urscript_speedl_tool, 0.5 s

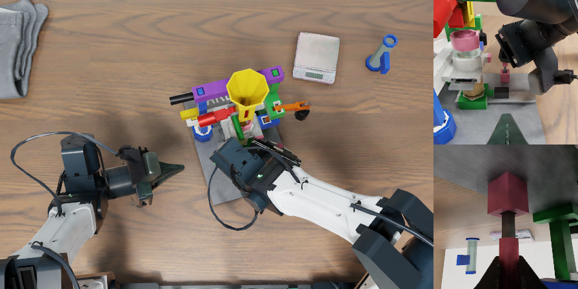R 131 847 282, 33 70 64, -88 -1 47, 13. L -75 783 221, 94 20 28, 29 -1 -96, 0. Camera 925, 0 95 33, 100 0 0

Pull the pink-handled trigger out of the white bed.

speedl(in_tool([0.006, 0.002, 0.002, 0.00, 0.00, 0.00]), a=5) # right
rq_move(255) # right
speedl(in_tool([0.000, 0.000, 0.000, 0.00, 0.00, 0.00]), a=5) # left
rq_move(255) # left
